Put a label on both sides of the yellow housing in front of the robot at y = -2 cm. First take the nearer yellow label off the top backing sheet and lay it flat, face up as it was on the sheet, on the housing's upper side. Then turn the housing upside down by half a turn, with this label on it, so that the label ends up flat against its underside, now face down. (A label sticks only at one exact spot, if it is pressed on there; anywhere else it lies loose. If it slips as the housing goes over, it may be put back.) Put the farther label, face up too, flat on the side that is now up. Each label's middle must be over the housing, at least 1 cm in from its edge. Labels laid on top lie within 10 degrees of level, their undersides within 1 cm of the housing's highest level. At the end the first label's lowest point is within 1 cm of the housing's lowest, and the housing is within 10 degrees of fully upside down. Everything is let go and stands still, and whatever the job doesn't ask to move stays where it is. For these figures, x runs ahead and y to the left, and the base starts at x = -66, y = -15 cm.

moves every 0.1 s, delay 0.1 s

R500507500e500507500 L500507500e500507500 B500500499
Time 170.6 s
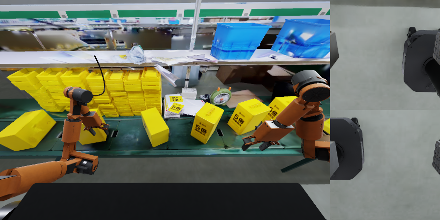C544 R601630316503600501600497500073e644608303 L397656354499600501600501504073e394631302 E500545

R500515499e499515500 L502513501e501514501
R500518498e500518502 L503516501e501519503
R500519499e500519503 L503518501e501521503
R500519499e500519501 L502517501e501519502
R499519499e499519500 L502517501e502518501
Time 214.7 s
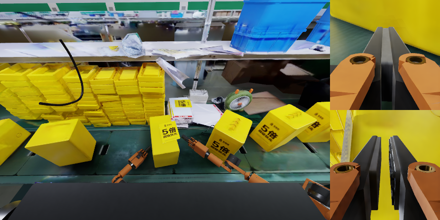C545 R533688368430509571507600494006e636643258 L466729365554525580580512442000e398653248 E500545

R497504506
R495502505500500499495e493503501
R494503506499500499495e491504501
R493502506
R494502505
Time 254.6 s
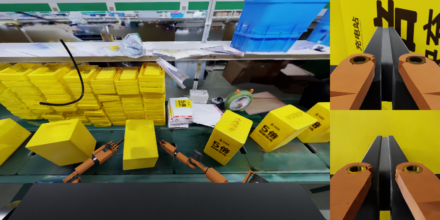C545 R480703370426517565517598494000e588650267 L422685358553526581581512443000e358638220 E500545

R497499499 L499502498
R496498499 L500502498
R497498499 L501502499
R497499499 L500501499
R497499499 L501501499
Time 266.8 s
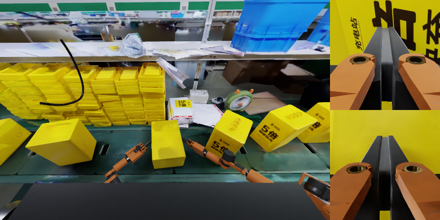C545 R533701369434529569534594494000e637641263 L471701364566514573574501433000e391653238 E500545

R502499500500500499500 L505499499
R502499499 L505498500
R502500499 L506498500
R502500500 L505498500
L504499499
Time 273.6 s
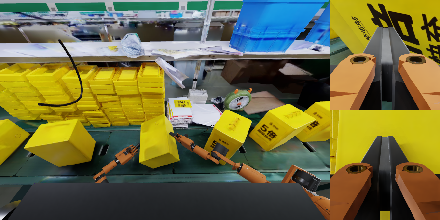C545 R509678368434530569536593494000e630642270 L452706362566515574574501433000e381650238 E500545

R485493497 L495501498
R490495498e490505495 L498499499
R490496498e490506494 L499500499
R488496497 L497501499
R485494497 L495501498
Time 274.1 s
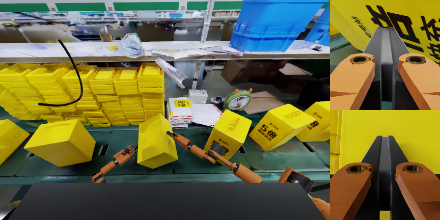C545 R502674367434529569536593495000e624644270 L449708361566515574574500433000e380650238 E500545

R485495497 L496501498
R487495498 L497501499
R488496498 L497500499
R486497497 L497501499
R486497497e485506495 L496501499
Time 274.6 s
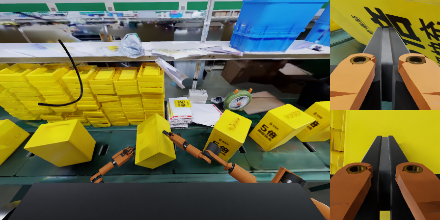C545 R495671366433528569535594495000e618646270 L445710360566515573574501433000e379649239 E500545

R486496497e484506495 L496501499
R488497497 L497501499
R487498498 L497501499
R486498498 L496502499
R485498497 L496502499
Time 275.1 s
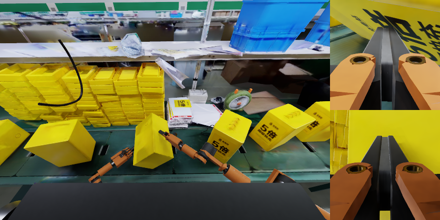C545 R489669365433528569535594495000e612648269 L443713360566516573574501433000e379649241 E500545

R486498497 L496502499
R489498498 L497501500
R488499498 L498501500
R486499498 L497503500
R485499498 L496503500
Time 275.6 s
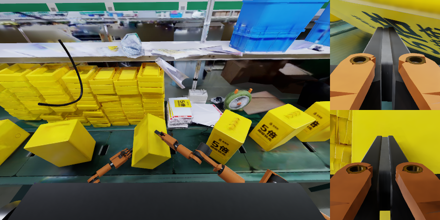C545 R482667364433528569535594496000e606649268 L440716359567515573574501433000e379649243 E500545

R486499498 L496503500
R489500498 L497502500
R488501498 L497502500
R487501499 L497503500
R486501499 L496503500
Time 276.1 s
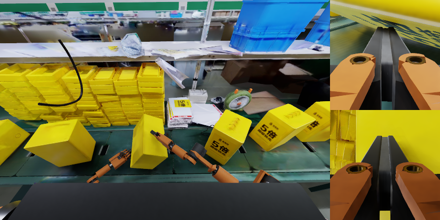C545 R474666362433528568534594496000e598650268 L438719359567515573574501432000e380649246 E500545

R486501498 L496503500
R488501498 L498502500
R496496499 L498503501
R503491500 L497504501
R504493501 L498501501
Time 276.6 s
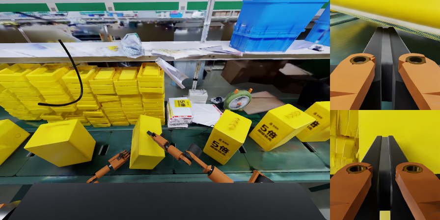C545 R470666361433529568535594495000e594650267 L436721358567514573573501432000e381649249 E500545

R506495502 L499500501
R508496503 L500500500
R509496504 L500500500
R508496504 L500499501
R508497503 L500499501
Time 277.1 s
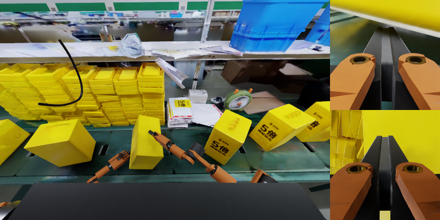C545 R473664361433529568534594494000e597650268 L436723358567514573573501432000e382649251 E500545

R506498502e504500498
R506499503
R506499503 L500498500
R506499503
R505499503 L500500500
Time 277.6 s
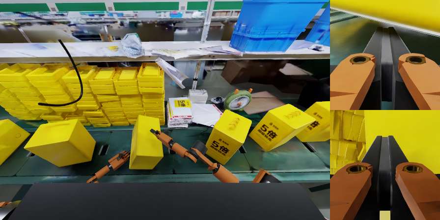C545 R476662363433529568534594494000e600649269 L436723358567514573573502432000e382649251 E500545

R504499502
R504500502
R504500502
R504500502
R503500502
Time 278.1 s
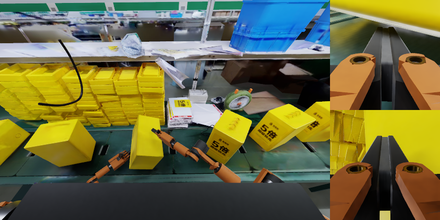C545 R478662364433529568534594494000e601649270 L436723358567514573573502432000e382649252 E500545

R503500501
R503500501
R503500502
R503500502
R503500501
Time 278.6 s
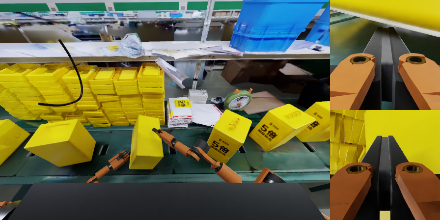C545 R479661364433529568534594494000e602649270 L436723358567514573573502432000e382649252 E500545

R503500501
R502500501
R502500501
R503500501
R503500502
